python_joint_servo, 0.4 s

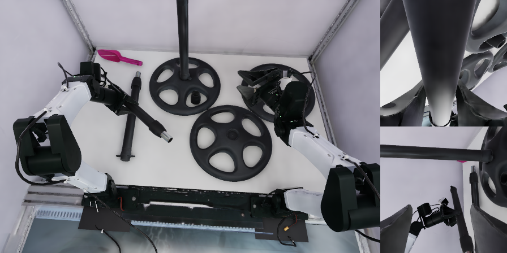R joints 10 76 38 32 -23 82, 377 -145 250, 84 54 -8, 0 -15 -99, 75. L joints 9 91 64 -43 27 -46, 333 261 116, 37 -40 -84, 66 -52 54, 37. Camera -107 9 825, 46 2 -89, 6 -100 0
right.servo_j([0.166, 1.318, 0.671, 0.556, -0.408, 1.428])
right.gripper.move(0.075)
left.servo_j([0.149, 1.594, 1.116, -0.756, 0.464, -0.805])
left.gripper.move(0.037)

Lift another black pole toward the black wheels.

right.servo_j([0.072, 1.474, 0.715, 0.794, -0.754, 1.376])
right.gripper.move(0.076)
left.servo_j([-0.043, 1.322, 0.854, -0.231, 0.366, -1.366])
left.gripper.move(0.000)
